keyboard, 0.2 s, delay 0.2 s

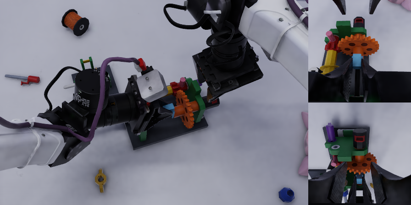R 144 550 332, 22 97 8, 34 0 -94, 41. L 56 591 301, 92 24 32, 33 0 -94, 14. Camera 706, 5 88 47, 100 -5 0

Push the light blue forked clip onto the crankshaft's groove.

L> a1 r3 l1 x14
